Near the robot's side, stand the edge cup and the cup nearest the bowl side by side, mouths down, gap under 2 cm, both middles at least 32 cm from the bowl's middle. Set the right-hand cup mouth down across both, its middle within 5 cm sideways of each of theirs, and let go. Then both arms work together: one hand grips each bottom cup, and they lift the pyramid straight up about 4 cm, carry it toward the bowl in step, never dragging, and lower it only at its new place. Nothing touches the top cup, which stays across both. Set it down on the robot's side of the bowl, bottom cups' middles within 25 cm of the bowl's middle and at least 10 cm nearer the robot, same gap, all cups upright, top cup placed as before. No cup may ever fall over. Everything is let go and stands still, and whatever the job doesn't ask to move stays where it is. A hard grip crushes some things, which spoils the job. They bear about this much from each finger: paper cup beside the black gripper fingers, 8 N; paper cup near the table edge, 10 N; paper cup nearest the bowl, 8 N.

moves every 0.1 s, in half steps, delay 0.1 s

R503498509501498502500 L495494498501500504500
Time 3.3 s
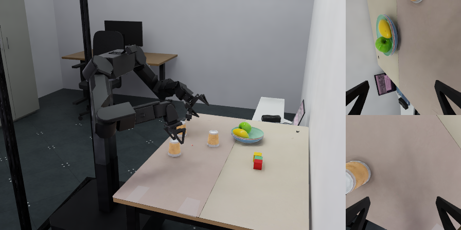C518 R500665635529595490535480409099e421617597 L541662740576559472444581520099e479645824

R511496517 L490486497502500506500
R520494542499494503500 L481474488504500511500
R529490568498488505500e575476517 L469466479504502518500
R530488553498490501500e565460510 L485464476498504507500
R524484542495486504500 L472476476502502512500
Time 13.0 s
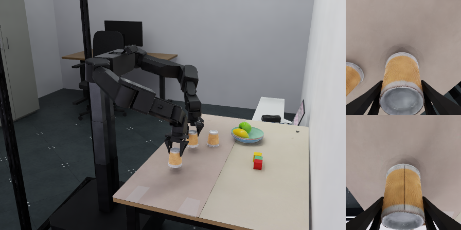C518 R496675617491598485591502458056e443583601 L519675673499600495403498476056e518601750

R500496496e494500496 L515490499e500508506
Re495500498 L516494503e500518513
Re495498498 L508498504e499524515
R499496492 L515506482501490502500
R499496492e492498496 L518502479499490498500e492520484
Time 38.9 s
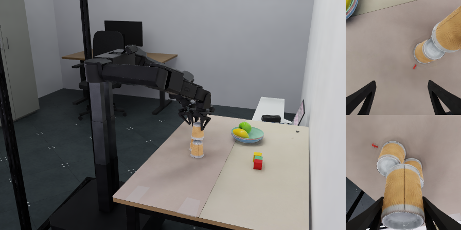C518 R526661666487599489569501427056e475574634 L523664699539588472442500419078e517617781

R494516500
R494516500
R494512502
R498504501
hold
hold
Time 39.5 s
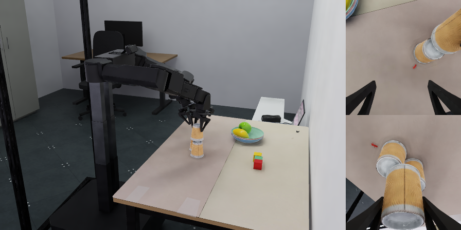C518 R526662666486598488569501428056e475575634 L523664699538588472442500419078e517617781

R498502501500500500532
R498502501500500500532
R498500501500500500521
hold
hold
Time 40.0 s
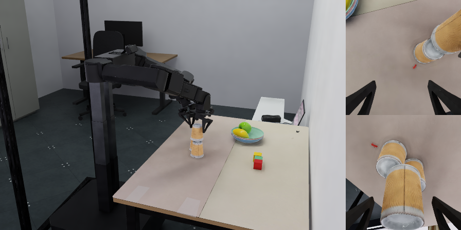C518 R526663666486598488569501428087e475575634 L523664699538588472442500419078e517617781

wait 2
R499500496503500497500
R495498493506500493500
R482498485513500489500
R476496475517502483500
R467492469522502479500
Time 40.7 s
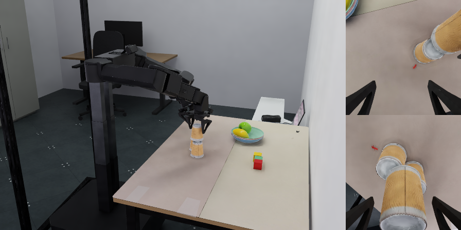C518 R524664665493600494569500428088e472575629 L523664699538588472442500419078e517617781

R465490475525498476500e425516406
R463490475527496475500e420522410
R461500482532498477500
R468510484527492481500
R483512487527490481500
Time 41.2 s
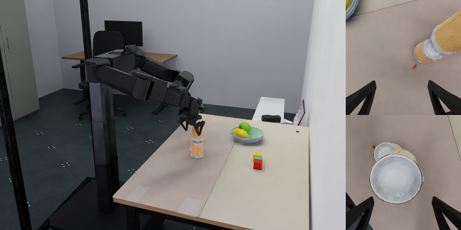C518 R518663658516597517571500429088e456578610 L523664699538588472442500419078e517617781

R499516485525488482500
R506522483526486484500
R518526474524488485500
R522526466524488485500
R523526464524490483495
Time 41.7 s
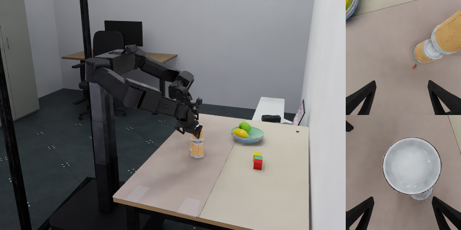C518 R517668658525586545583505444088e449586605 L523664699538588472442500419078e517617781

R523528464524492483495
R515518471512498493500
R518516474509498495500
R519506487517490487500
R518516485516494490500e507534508
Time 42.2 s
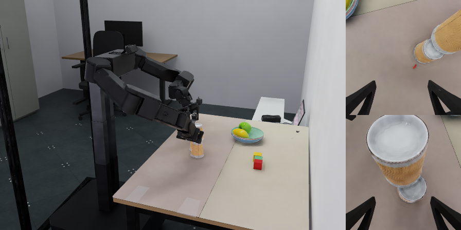C518 R521673654529571564590503456083e449593605 L523664699538588472442500419078e517617781

R512516485507500495500
R515508488507500495500
R513502495512494491500
R516508492512496491500
R509512490507498495500
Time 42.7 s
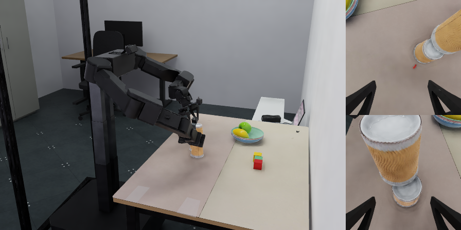C518 R522675653529564571592501461083e451597607 L523664699538588472442500419078e517617781

R509508490505500496500
R511502494507498495500
R509502497
R508504497
R504500499
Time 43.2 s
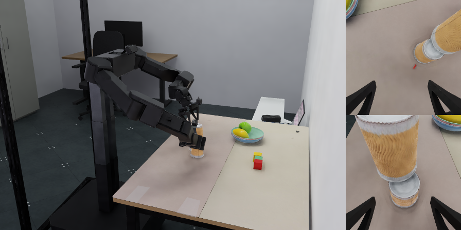C518 R523677651529560574593501463083e453600608 L523664699538588472442500419078e517617781

R504498499
R504498499
R504498499
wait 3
L499500498e500498496
L500504494499502498500e502498493
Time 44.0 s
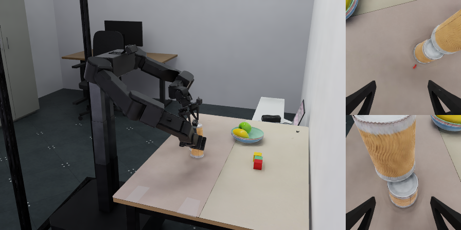C518 R523677651530560574593501463083e453600608 L523664699538588472442500419078e517617781

L498506488499504496500e502496489
L499508481497506492500e503492486
L497512474495508491500e506492481
L495512470495510491500e505488479
L497508463493512488500e507484472
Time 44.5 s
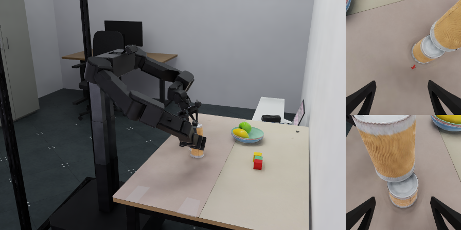C518 R523677651530560574593501463083e453600608 L522668697540586469439500421078e517617780

L495510457491514488500e507484468
L492514456491514488500e507484466
L494514460491512486500e507484466
L492512460489512487500e506482464
L491512463489510487500e506480464
